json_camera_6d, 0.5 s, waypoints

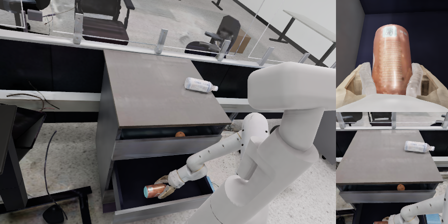R -52 440 1243, -82 55 15, -32 -66 68, 65. Camera 700, 29 -71 -64
{"arm": {"position": [-0.052, 0.440, 1.243], "rotation": [-0.480, -0.510, -0.714, -0.316, -0.658, 0.683], "gripper": 0.065}}

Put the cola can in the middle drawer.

{"arm": {"position": [-0.054, 0.450, 1.252], "rotation": [-0.483, -0.511, -0.711, -0.313, -0.658, 0.685], "gripper": 0.025}}
